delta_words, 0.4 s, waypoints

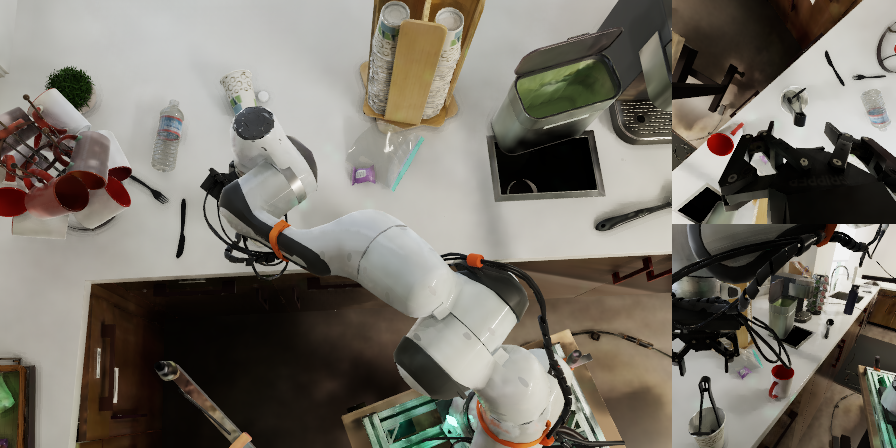R -165 1267 426, -8 100 -6, -78 -3 63, 84. Camera 1517, 0 96 28, 100 0 0

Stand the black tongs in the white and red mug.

R left 4 down 4 away 2 cw 2 tipright 1
